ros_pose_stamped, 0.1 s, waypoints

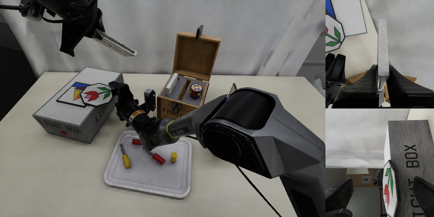R 425 139 122, 78 63 -3, -3 -1 -100, 85. L 421 143 335, 69 -7 -72, 65 -37 66, 12. Camera 20 -22 492, 68 0 -73, 2 -100 1
right_pose: {position: {x: 0.4250, y: 0.1393, z: 0.1220}, orientation: {x: -0.647, y: 0.313, z: -0.295, w: 0.629}}
right_gripper: {position: 0.0849}
left_pose: {position: {x: 0.4207, y: 0.1431, z: 0.3347}, orientation: {x: 0.774, y: 0.511, z: 0.291, w: 0.236}}
left_gripper: {position: 0.0121}

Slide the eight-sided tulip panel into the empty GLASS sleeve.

right_pose: {position: {x: 0.4348, y: 0.1571, z: 0.1101}, orientation: {x: -0.658, y: 0.318, z: -0.291, w: 0.617}}
right_gripper: {position: 0.0796}
left_pose: {position: {x: 0.4213, y: 0.1426, z: 0.3345}, orientation: {x: 0.778, y: 0.506, z: 0.287, w: 0.237}}
left_gripper: {position: 0.0000}
